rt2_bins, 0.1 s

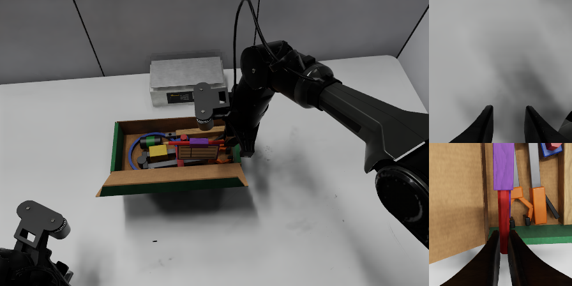R 379 -77 117, 5 25 -97, 100 -3 4, 7. L 171 235 72, 19 -12 -97, -51 -86 1, 24. Camera 12 -8 677, 54 -6 -84, -10 -99 0

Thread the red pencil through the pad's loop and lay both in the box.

0 128 128 123 124 129 128 255 128 128 128 128 128 128 192
